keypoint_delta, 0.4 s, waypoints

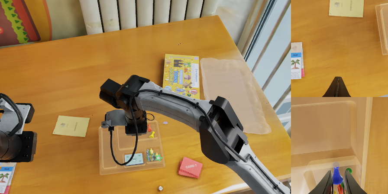R -26 801 414, 5 99 10, -6 -9 99, 15. L -294 614 264, 1 93 36, 100 0 -3, 0. Camera 835, 0 83 56, 100 0 0

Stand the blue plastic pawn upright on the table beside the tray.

R499518500510499499511501491 L500500500500500500500500500
